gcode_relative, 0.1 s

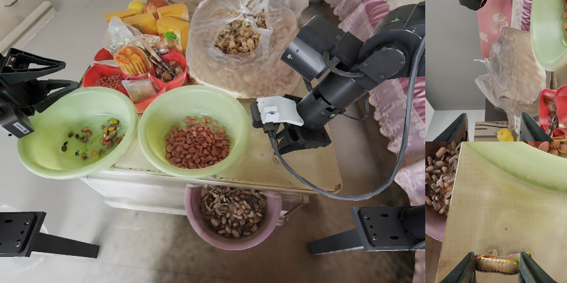R 156 -164 67, -5 35 -94, 100 10 -1, 34. L 228 236 184, 23 -97 -1, -1 0 -100, 40. Camera -68 -20 437, 53 -2 -85, -2 -100 1

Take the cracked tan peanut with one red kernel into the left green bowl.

T1 G91 G1 X-0.3 Y2.1 Z11.3 A0.9 B0.5 C0.4 S31.5
T2 G91 G1 X0.0 Y0.0 Z0.0 A0.0 B0.0 C0.0 S40.9
